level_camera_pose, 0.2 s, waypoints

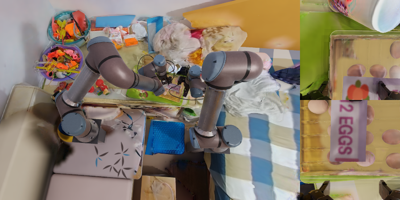R 296 1232 525, 1 100 -2, 33 2 94, 88. L 117 1222 584, 15 99 -7, 95 -17 -28, 88. Camera 1295, 1 94 34, 100 -1 0
R574808381501600498533502594088 L529805396515599493595483472088

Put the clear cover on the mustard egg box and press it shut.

R573809381500600498534502594088 L530806396517598493594482472088
